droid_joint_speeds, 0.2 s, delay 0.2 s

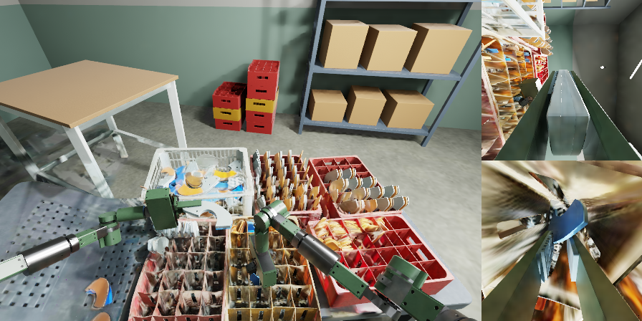R joints 142 -96 -143 -47 40 96 -63, 513 -72 73, -14 -4 -99, 96 24 -15, 17. L joints -119 -62 147 -64 28 -53 -150, 648 145 315, 18 -98 -2, 0 -2 100, 12. Torso joints 570. Base. Camera 135 -1 908, 79 0 -62, 0 -100 -1

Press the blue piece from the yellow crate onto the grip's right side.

[0.01, 0.02, 0.01, 0.00, 0.04, 0.04, 0.00, 1.00, 0.00, 0.00, 0.00, 0.00, 0.00, 0.00, 0.00, 1.00, 0.000, 0.000, 0.000, 0.00]
